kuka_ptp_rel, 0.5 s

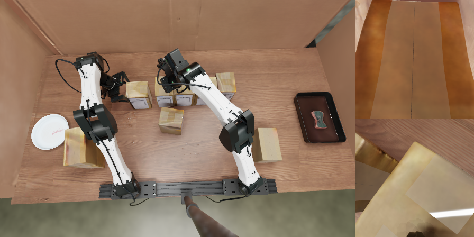R joints 33 131 126 -56 -15 3, 454 94 167, 30 46 -83, 59 -78 -22, 0. L joints 14 138 131 -90 28 -77, 447 279 116, 1 -50 -86, 100 4 -1, 93. Camera 34 43 908, 32 0 -95, -3 -100 -1

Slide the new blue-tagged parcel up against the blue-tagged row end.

R: PTP_REL {A1 -0.01, A2 0.11, A3 0.21, A4 -0.12, A5 -0.01, A6 -0.02}
L: PTP_REL {A1 4.03, A2 -6.88, A3 -14.61, A4 15.17, A5 2.26, A6 10.66}
L: GRIP(50.7)
